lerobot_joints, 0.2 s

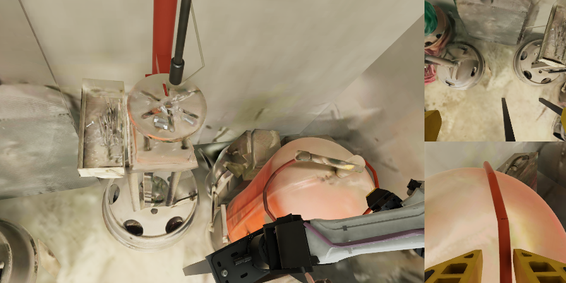R joints -111 120 53 -5 -44 -43, -23 -609 -27, 57 -46 -68, -78 -57 -27, 23. L joints 13 78 99 -83 5 10, 280 278 316, 47 2 -88, 2 -100 -1, 94. Camera 48 -12 567, 33 -36 -87, -42 -88 21
{"right_j1.pos": -111.3, "right_j2.pos": 119.6, "right_j3.pos": 52.7, "right_j4.pos": -5.0, "right_j5.pos": -44.1, "right_j6.pos": -43.5, "right_grip.pos": 25, "left_j1.pos": 12.7, "left_j2.pos": 78.3, "left_j3.pos": 98.6, "left_j4.pos": -83.0, "left_j5.pos": 5.2, "left_j6.pos": 10.5, "left_grip.pos": 100}

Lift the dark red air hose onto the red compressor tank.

{"right_j1.pos": -110.7, "right_j2.pos": 122.7, "right_j3.pos": 53.9, "right_j4.pos": -2.6, "right_j5.pos": -43.9, "right_j6.pos": -42.8, "right_grip.pos": 0, "left_j1.pos": 12.7, "left_j2.pos": 78.3, "left_j3.pos": 98.6, "left_j4.pos": -83.0, "left_j5.pos": 5.2, "left_j6.pos": 10.5, "left_grip.pos": 100}
